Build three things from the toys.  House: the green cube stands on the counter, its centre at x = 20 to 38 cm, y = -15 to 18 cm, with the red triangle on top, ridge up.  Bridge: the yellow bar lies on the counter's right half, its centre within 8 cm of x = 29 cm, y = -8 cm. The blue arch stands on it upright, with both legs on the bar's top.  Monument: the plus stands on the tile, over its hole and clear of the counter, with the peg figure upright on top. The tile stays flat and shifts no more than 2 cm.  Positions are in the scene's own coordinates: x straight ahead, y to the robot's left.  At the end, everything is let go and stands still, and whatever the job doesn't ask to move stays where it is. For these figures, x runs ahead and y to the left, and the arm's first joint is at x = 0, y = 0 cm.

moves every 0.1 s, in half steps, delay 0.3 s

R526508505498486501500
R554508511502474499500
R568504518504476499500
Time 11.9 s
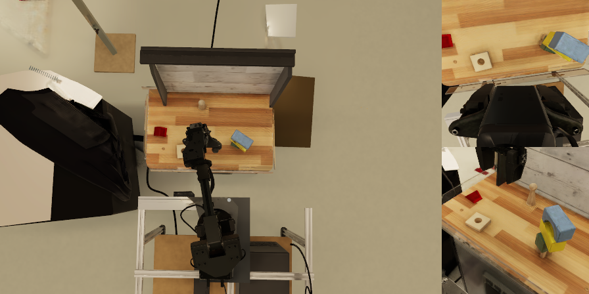C584 R490780282508599493401509514051

R569498527506476500500
R562500525505476502500
R553500520506476504500
R545500515505474502500
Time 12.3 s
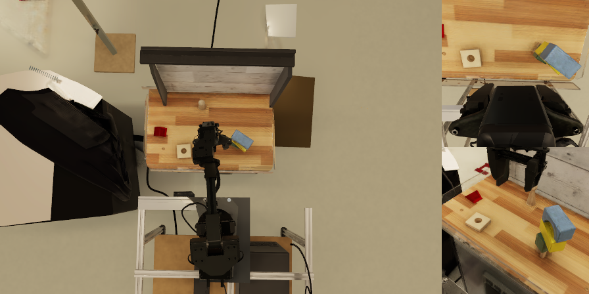C584 R499783284507600494401506491051

R542500513504476500500
R536502514504474500500
R532502511504474500500
R527504509503474501500
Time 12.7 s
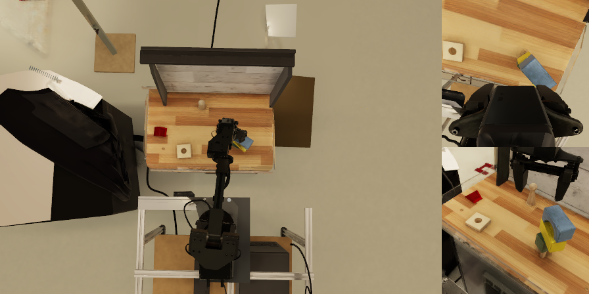C584 R508784287506600496405505469051

R522506506503474503500
R518510502503474503500
R514510499501474502500
R513510499501474502500
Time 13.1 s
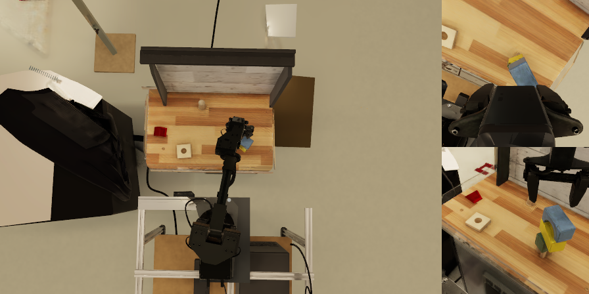C584 R513786288504600497414502449051

R512510502501474502500
R510510503503474501500
R507510502503474503500
R504510500503474503500
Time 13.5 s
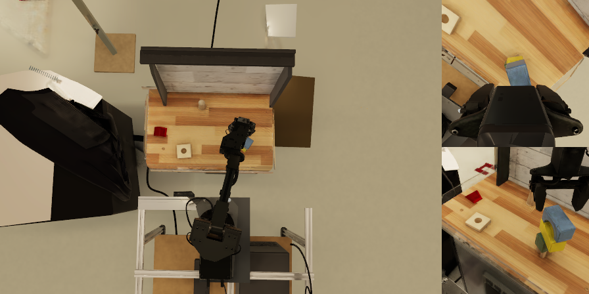C584 R515789288502600498428500431051

R506510500503474501500
R505504502503486501500
R504498500
R505496502
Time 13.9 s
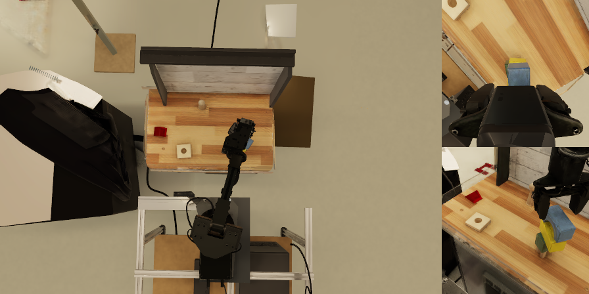C584 R515792288500600498445499417051

R505496502
R505494502
R503494503
R503496501
R503496501
hold
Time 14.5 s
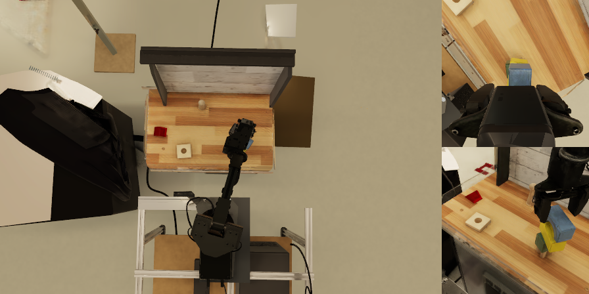C584 R515792288499600498445498416051

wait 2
R503506501502502499500
R506514504503502497500
R505520502
R502522499
R501522497
R501520497
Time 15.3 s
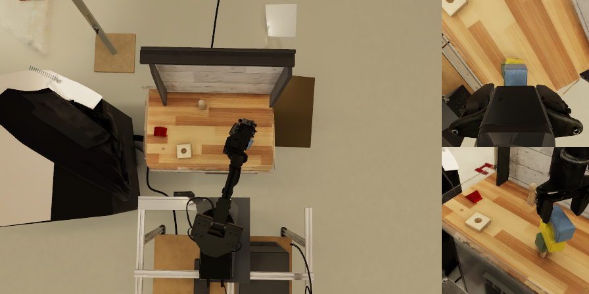C584 R516793289501600502445502417051

R499518498498498501500
R501518497
R499516498
R499512498498500501469
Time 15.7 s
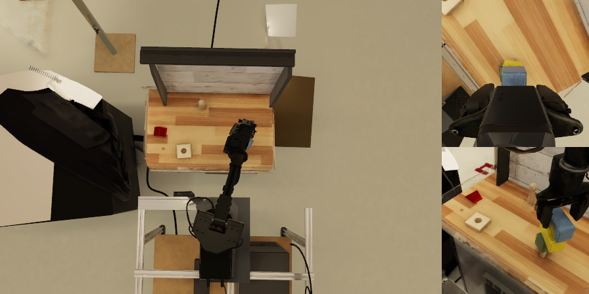C584 R516797290501600502445502417051

R499506498498500501469
R499504498498500501482
R501504497498500501491
R499504496498500501491
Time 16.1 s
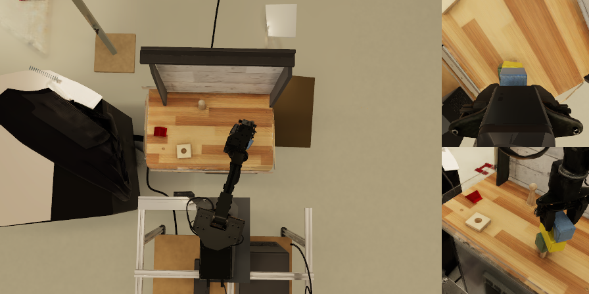C584 R516798290501600502445502417029

R499504498498500501491
hold
R499504498
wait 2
R501478502502500499490
R503454503
R490448519
R479450539503500497490
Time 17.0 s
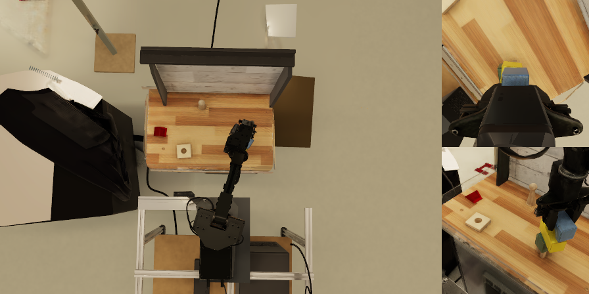C584 R516798289500600500445500417029

R467462552
R458470562
R458480562
R463506558
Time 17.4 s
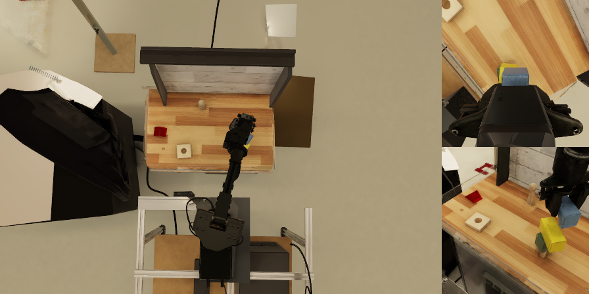C584 R512790297500600502443502418029

R468530554504498499490
R475530540
R484540519
R490554506501500502490
